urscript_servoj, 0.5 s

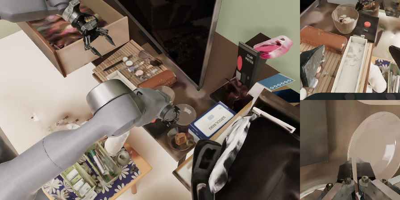R joints -126 -74 48 79 70 -13 -12, 670 -202 26, 46 2 -89, 89 3 46, 8. L joints 141 39 -98 -65 -74 -1 64, 608 183 227, 19 -84 -51, -98 -22 0, 88. Camera 142 -593 1037, 41 44 -80, 73 -68 0
servoj([-2.1991, -1.2940, 0.8333, 1.3722, 1.2276, -0.2258, -0.2053]) # right
rq_move(232) # right
servoj([2.4684, 0.6741, -1.7172, -1.1386, -1.2973, -0.0109, 1.1191]) # left
rq_move(2) # left

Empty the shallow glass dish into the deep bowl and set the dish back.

servoj([-2.2120, -1.2734, 0.8587, 1.3647, 1.1952, -0.2467, -0.2072]) # right
rq_move(255) # right
rq_move(0) # left
